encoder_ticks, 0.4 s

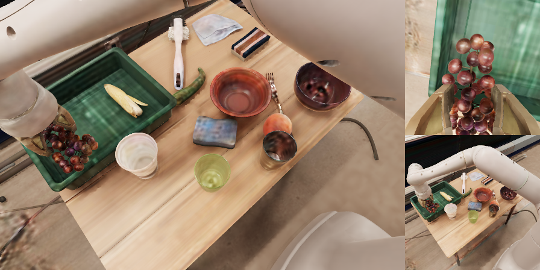R joints 42 59 26 46 -23 80 -129, 679 325 131, 0 1 -100, 19 -98 -1, 70. Camera 297 271 618, 33 -31 -89, -69 -72 -1
2521,2723,2342,2570,1787,2961,585,70

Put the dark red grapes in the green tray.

2529,2822,2284,2419,1818,2997,570,29
